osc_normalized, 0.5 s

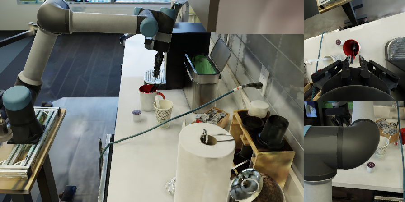R 627 141 181, -19 -22 -96, 16 96 -25, 30. Camera 555 -1166 799, 3 86 -51, 100 -4 0

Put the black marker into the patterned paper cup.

[0.003, -0.010, -0.002, 0.000, 0.000, 0.000, 0.29]
